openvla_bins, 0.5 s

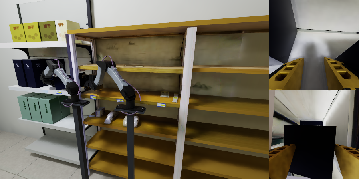R -495 -77 1312, -72 -23 66, 0 95 32, 92. L -803 -48 1485, 42 18 89, 91 -4 -42, 45. Camera 359, 0 -96 -26

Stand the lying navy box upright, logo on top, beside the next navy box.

136 130 137 120 137 134 238 128 127 128 127 129 125 128
